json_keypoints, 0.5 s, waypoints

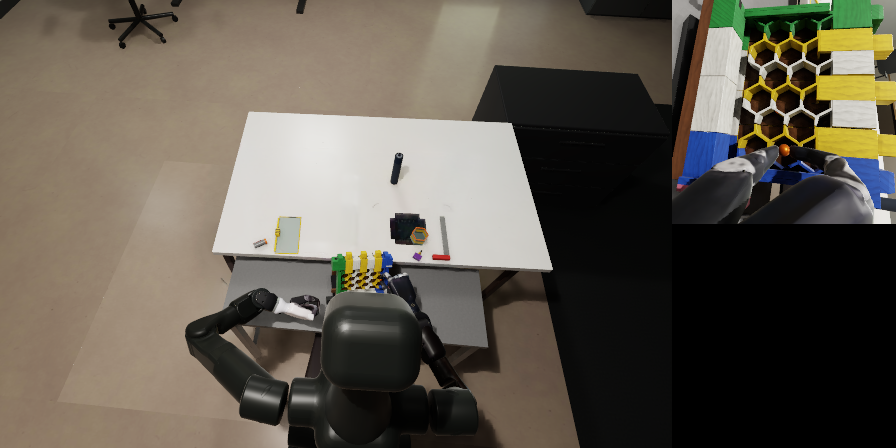R 446 -89 55, 56 64 -53, 62 10 78, 8, tips -10 92 170, -10 124 184, -17 88 124, -37 96 123, -56 103 119. L 370 131 11, 70 -69 -19, -69 -58 -42, 0, tips -10 107 162, -12 139 166, 6 108 114, 22 106 114, 43 109 112. Camera -90 49 1281, 53 3 -85, 6 -100 1
{"right": {"points": [378.5, -165.8, 118.1, 436.7, -90.2, 43.9, 454.3, -87.4, 66.1], "thumb": [-10.1, 92.1, 170.2], "index": [-10.4, 124.0, 183.7], "middle": [-16.8, 88.4, 124.3], "ring": [-36.7, 96.4, 123.3], "little": [-56.1, 102.9, 119.4]}, "left": {"points": [286.8, 213.6, 33.6, 363.4, 124.7, 6.6, 377.3, 136.4, 15.1], "thumb": [-10.2, 106.6, 161.6], "index": [-11.5, 138.7, 165.7], "middle": [6.1, 108.5, 113.8], "ring": [22.4, 106.3, 113.7], "little": [42.8, 108.7, 112.5]}}

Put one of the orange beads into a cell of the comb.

{"right": {"points": [383.4, -165.9, 112.5, 444.1, -90.0, 41.4, 456.5, -88.0, 57.0], "index": [-10.4, 123.9, 183.7]}, "left": {"points": [286.8, 213.4, 33.5, 363.4, 124.5, 6.5, 377.3, 136.2, 15.0], "thumb": [-10.2, 106.0, 161.8], "index": [-11.5, 138.1, 165.4]}}
